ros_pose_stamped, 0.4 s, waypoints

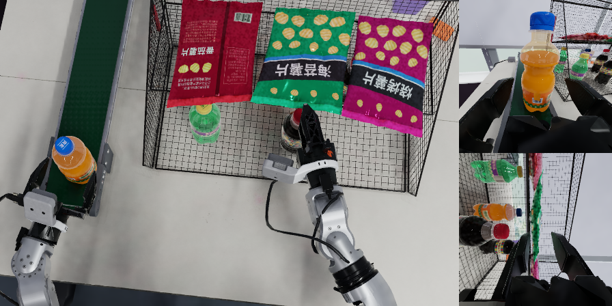R 465 -28 221, 90 44 -3, 2 2 100, 34. L 288 342 148, 100 -4 -3, -4 -100 2, 82. Camera 31 -13 1328, 29 8 -95, 26 -97 0
right_pose: {position: {x: 0.4650, y: -0.0279, z: 0.2214}, orientation: {x: 0.377, y: 0.609, z: 0.589, w: 0.373}}
right_gripper: {position: 0.0340}
left_pose: {position: {x: 0.2883, y: 0.3420, z: 0.1482}, orientation: {x: 0.718, y: -0.007, z: 0.696, w: 0.019}}
left_gripper: {position: 0.0818}

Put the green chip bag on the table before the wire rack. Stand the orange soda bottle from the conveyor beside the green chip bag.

right_pose: {position: {x: 0.4899, y: -0.0294, z: 0.2270}, orientation: {x: 0.381, y: 0.602, z: 0.593, w: 0.375}}
right_gripper: {position: 0.0293}
left_pose: {position: {x: 0.3173, y: 0.3403, z: 0.1416}, orientation: {x: 0.723, y: -0.007, z: 0.691, w: 0.017}}
left_gripper: {position: 0.0780}
